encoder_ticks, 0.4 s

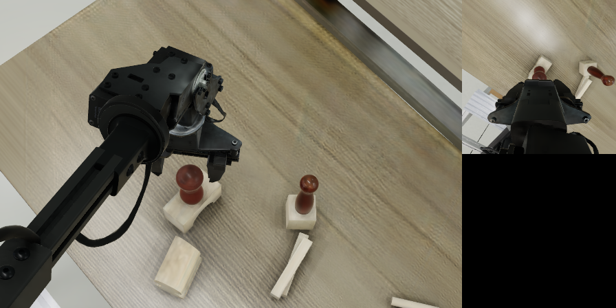R joints 24 -2 25 0 68 -17, 247 107 122, -2 -1 -100, 65 -76 -1, 43. Camera 93 -127 750, 28 31 -91, 74 -67 0
2324,2027,2335,2045,2819,1857,43

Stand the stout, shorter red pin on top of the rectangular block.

done
